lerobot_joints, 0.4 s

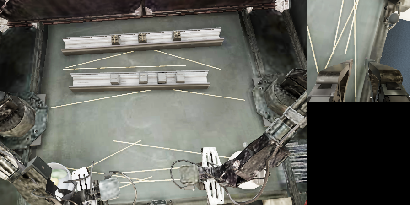R joints 42 12 25 -27 38 63, -243 -119 52, 0 39 -92, -100 3 1, 22. L joints -49 11 23 21 47 -76, -269 169 56, 5 -31 -95, -97 -23 3, 22. Camera -283 11 831, 36 -2 -93, -8 -100 0
{"right_j1.pos": 42.2, "right_j2.pos": 12.2, "right_j3.pos": 24.6, "right_j4.pos": -27.1, "right_j5.pos": 38.1, "right_j6.pos": 63.5, "right_grip.pos": 41, "left_j1.pos": -48.9, "left_j2.pos": 11.1, "left_j3.pos": 23.2, "left_j4.pos": 20.5, "left_j5.pos": 47.2, "left_j6.pos": -76.3, "left_grip.pos": 42}

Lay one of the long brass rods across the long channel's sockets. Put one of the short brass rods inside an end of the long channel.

{"right_j1.pos": 42.4, "right_j2.pos": 17.1, "right_j3.pos": 26.9, "right_j4.pos": -31.9, "right_j5.pos": 32.8, "right_j6.pos": 69.2, "right_grip.pos": 40, "left_j1.pos": -48.8, "left_j2.pos": 16.3, "left_j3.pos": 25.5, "left_j4.pos": 22.5, "left_j5.pos": 41.8, "left_j6.pos": -79.0, "left_grip.pos": 39}
